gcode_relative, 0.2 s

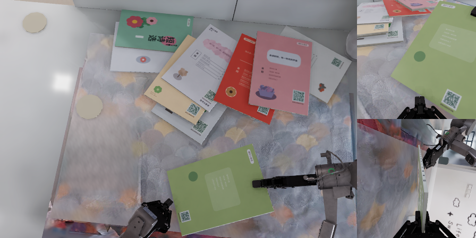R 327 -155 81, -11 93 -36, -12 34 93, 5. L 269 55 10, 73 -52 -44, -58 -81 0, 0. Camera 163 19 962, 33 3 -94, 10 -99 0

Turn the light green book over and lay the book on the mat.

T1 G91 G1 X0.0 Y0.0 Z0.0 A0.0 B0.0 C0.0 S0.0
T2 G91 G1 X2.2 Y25.2 Z18.0 A-2.0 B-2.7 C0.7 S0.0
